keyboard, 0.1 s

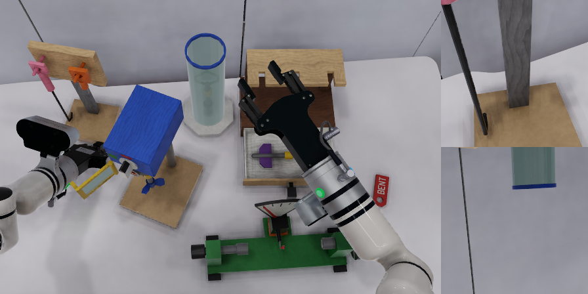R 56 563 340, -55 -17 82, -83 0 -56, 44. L -252 900 385, 21 74 64, 95 0 -31, 0. Camera 914, 0 92 39, 100 0 0

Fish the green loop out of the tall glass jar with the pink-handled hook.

L> a1 w1
